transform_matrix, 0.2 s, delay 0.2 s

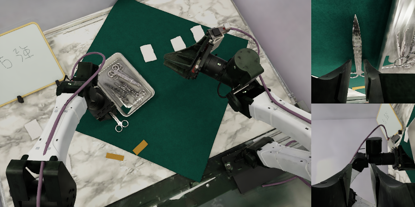R 366 -140 248, 80 60 -2, -2 -1 -100, 34. L 348 97 16, 2 -10 -99, 28 -96 10, 24. Camera 155 -2 774, 21 -9 -97, -40 -91 0
right matrix: 0.604 -0.016 0.797 0.366 -0.797 -0.006 0.604 -0.140 -0.005 -1.000 -0.016 0.248; gripper: 0.034
left matrix: 0.961 0.276 0.019 0.348 0.277 -0.956 -0.100 0.097 -0.010 0.101 -0.995 0.016; gripper: 0.024

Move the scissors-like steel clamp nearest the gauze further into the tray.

right matrix: 0.604 -0.015 0.797 0.367 -0.797 -0.006 0.604 -0.140 -0.004 -1.000 -0.016 0.249
left matrix: 0.961 0.277 0.011 0.348 0.277 -0.956 -0.097 0.097 -0.016 0.097 -0.995 0.014; gripper: 0.000
